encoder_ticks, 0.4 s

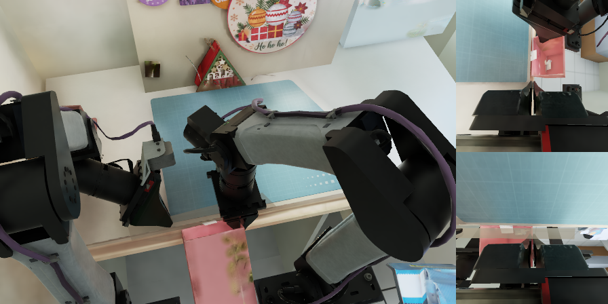R joints 31 83 39 -45 -1 30, 141 -61 10, 0 1 -100, 2 -100 -1, 3. L joints 3 101 46 -62 53 91, 174 66 29, -23 -81 -54, -90 -3 44, 2. Camera -120 28 706, 52 -13 -85, -21 -98 2
2402,2995,2492,1532,2041,2393,3,2078,3200,2574,1344,2648,3087,2

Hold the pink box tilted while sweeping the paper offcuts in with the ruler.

2405,2987,2488,1541,2051,2403,0,2078,3202,2577,1339,2651,3085,0
